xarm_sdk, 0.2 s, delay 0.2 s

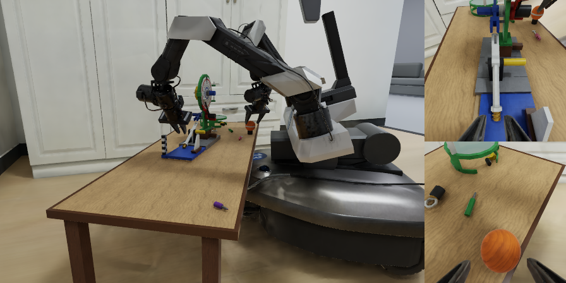R 164 -243 367, 31 -39 -87, -80 -61 -1, 61. L 395 124 388, -7 -61 -79, -99 10 1, 20. Camera 76 1048 600, 21 -95 -25, -98 -21 0
right.set_servo_cartesian([164.1, -243.0, 366.6, -179.2, -29.8, -53.1])
right.set_gripper_position(552)
left.set_servo_cartesian([394.7, 124.1, 388.5, 179.6, -37.9, -95.7])
left.set_gripper_position(185)

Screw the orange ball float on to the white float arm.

right.set_servo_cartesian([169.9, -257.1, 351.6, -180.0, -30.0, -53.3])
right.set_gripper_position(559)
left.set_servo_cartesian([394.6, 124.0, 388.5, 179.6, -37.9, -95.7])
left.set_gripper_position(186)
